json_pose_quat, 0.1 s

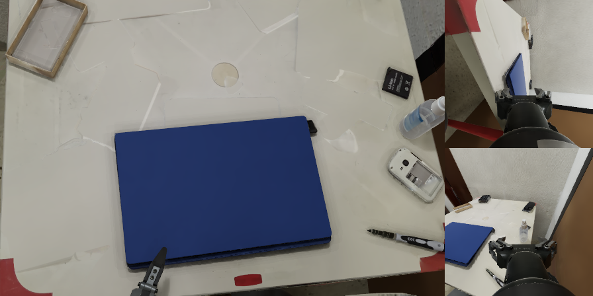R 301 -329 158, 78 25 -58, 29 -96 -2, 102. L 175 166 57, 88 -39 -26, 24 -10 97, 81. Camera 99 195 858, 30 -16 -94, -7 -99 15
{"right": {"position": [0.301, -0.329, 0.158], "rotation": [0.077, -0.879, -0.126, -0.454], "gripper": 0.102}, "left": {"position": [0.175, 0.166, 0.057], "rotation": [0.511, 0.664, 0.434, 0.331], "gripper": 0.081}}

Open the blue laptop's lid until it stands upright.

{"left": {"position": [0.183, 0.162, 0.059], "rotation": [0.512, 0.663, 0.433, 0.332], "gripper": 0.080}}
